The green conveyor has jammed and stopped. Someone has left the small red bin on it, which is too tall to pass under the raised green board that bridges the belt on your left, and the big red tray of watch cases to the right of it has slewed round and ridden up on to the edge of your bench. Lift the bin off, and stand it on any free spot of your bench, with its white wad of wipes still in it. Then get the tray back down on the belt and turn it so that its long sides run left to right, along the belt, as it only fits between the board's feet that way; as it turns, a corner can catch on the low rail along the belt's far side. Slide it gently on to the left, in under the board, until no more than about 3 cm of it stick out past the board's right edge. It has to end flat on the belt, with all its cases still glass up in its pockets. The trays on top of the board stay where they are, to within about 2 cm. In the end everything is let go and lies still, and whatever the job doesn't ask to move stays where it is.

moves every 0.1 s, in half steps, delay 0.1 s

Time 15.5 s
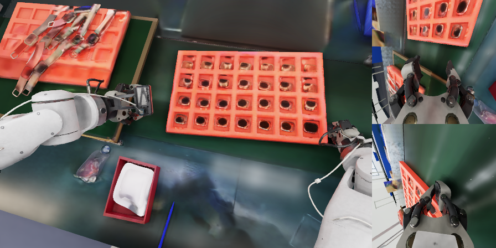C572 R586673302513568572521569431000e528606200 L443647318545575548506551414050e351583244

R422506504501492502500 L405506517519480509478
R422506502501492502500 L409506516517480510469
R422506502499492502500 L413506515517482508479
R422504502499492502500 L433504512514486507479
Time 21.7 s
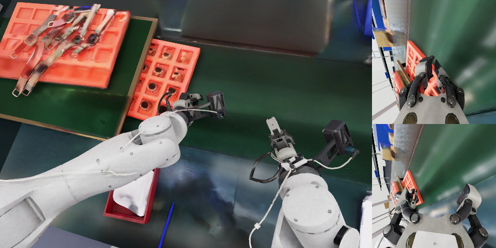C572 R538644287504568573547564438119e517620167 L483665324527568568516566427000e403595241

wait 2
L500506500
L500512500
L499524498
L499534496
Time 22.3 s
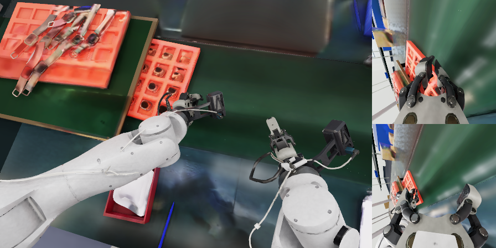C572 R538644287504568573547563438119e517620167 L483667324528568568516566427000e404595241

L491540496
L484540496
L471528501
L465516507500496500500
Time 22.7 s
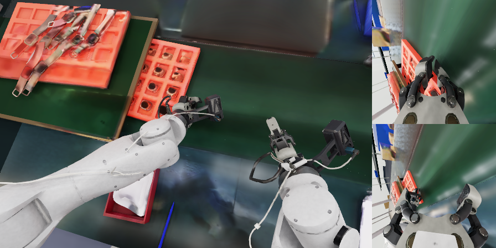C572 R538644287504568573547563438119e517620167 L481673324528568568516566427000e405596240

L455510516500492500500
L444508521498486501500
L425508530499482502500
L420510534501482504500
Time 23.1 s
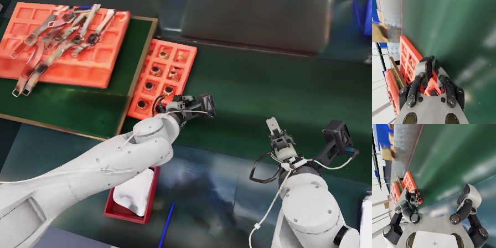C572 R538644287504568573547563438119e517620167 L473672328524568570522566428000e400597240

L423510531501482504500
L423510529499482504500
L421512530499482502500
L419510530499480502500
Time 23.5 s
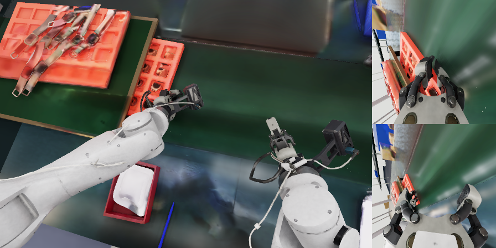C572 R538644287504568573547563438119e517620167 L462672333517568572529566431000e396597241

L419512530499480504500
L419512530499482504500
L422512527499482504500
L418512528499482504500
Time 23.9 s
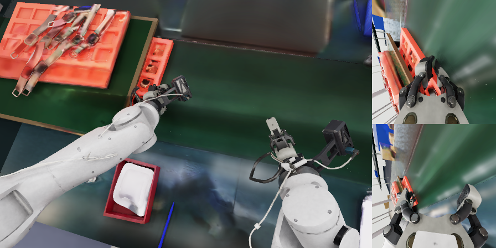C572 R538644287504568573547563438119e517620167 L454672338512567573535566433000e394597242

L430512523499484504500
L439512519499486504500
L449514512497490505500
L455514508497492505500
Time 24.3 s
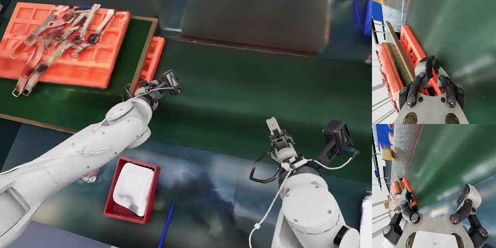C572 R538644287504568573547563438119e517620167 L448672340508568573539566435000e393596243

L458512507499494504500
L462512506499494504500
L466514503499494504500
L471514501499494504500
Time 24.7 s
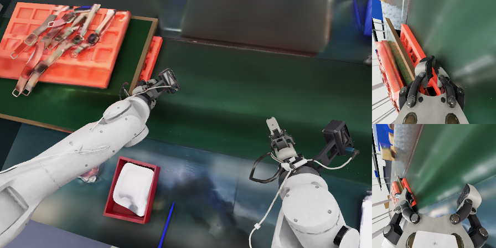C572 R538644287504568573547563438119e517620167 L447672341507567573539566436000e392596243

L471512501497494505500
L473514499497496505500
L473512501499496504500
L473512501
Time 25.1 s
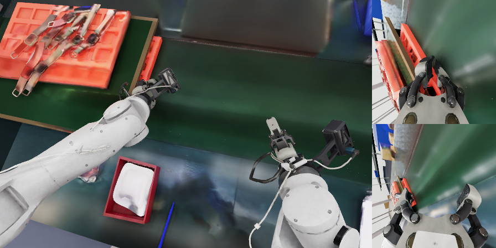C572 R538644287504568573547563438119e517620167 L446672341507568573539566436000e392596243

L473512501
L473512501
L473512501
L473512501
L473512501
L473512501
L482512496
L490510494
L507496481497496503514
L525484470497498503506
L539460459499500498523
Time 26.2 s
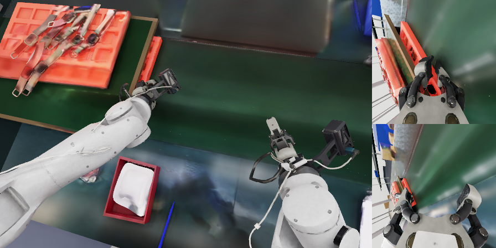C572 R538644287504568573547563438119e517620167 L448670339503568573539566436008e391597242

L536444449501500496519
L522440442500498492538
L513442439499498488527
L502448439498496484539
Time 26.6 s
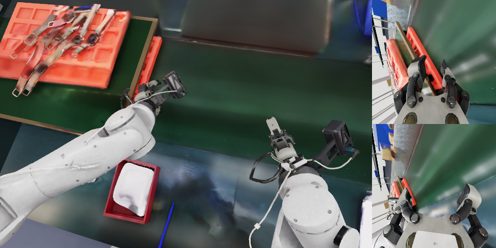C572 R538644287504568573547563438119e517620167 L453657327506568573544564437052e383599240

L496452439497494482527
L494454438497494482539
L494454438497494482527
L495458443495494483539e468518467
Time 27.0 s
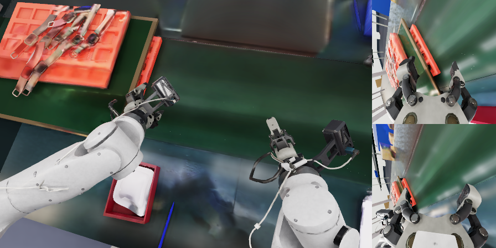C572 R538644287504568573547563438119e517620167 L452647316510568573553558438093e375602236

L497462449496494485527e475518467
L496476464497496488516
L498486476498498492500
L497498488
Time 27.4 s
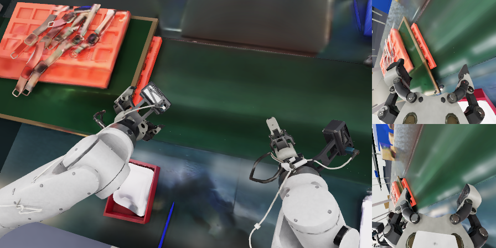C572 R538644287504568573547563438119e517620167 L451641309514568572560552439120e371604232

L498502494
L497504497
L499504496
L501504496
